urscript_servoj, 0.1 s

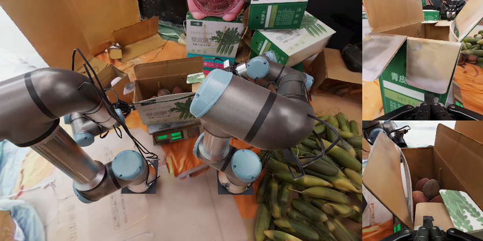R joints 58 -96 126 -85 -46 46, 394 -91 374, 2 81 -59, 100 -3 0, 0. L joints 117 -76 148 -160 -154 -88, 333 275 279, 40 -80 -44, -90 -44 0, 0. Camera -198 5 1128, 47 3 -88, 1 -100 -2
servoj([1.0206, -1.6780, 2.2005, -1.4888, -0.7974, 0.7992]) # right
rq_move(255) # right
servoj([2.0455, -1.3304, 2.5876, -2.8009, -2.6874, -1.5394]) # left
rq_move(254) # left

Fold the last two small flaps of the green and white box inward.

servoj([2.0398, -1.3677, 2.5872, -2.7757, -2.6894, -1.5518]) # left
rq_move(255) # left
